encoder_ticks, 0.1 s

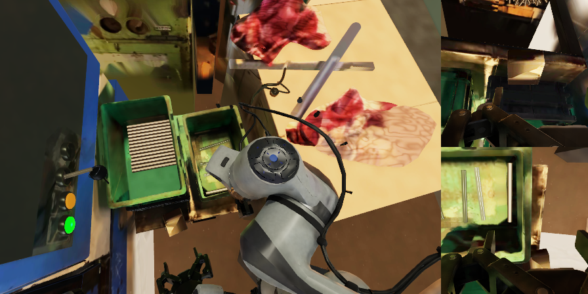R joints -3 -36 -38 -153 -24 121 -53, 270 -455 233, 0 1 -100, -49 87 1, 88. L joints -86 20 41 -150 24 207 -29, 361 -232 117, 41 -47 -78, 76 65 1, 88. Camera 347 -365 857, -1 -30 -95, -96 -28 10
2013,1642,1612,303,1775,3425,1442,88,1065,2279,2511,347,2320,4401,1716,88

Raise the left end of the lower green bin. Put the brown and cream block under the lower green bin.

2012,1652,1603,292,1761,3452,1432,88,1123,2343,2456,407,2353,4421,1678,88
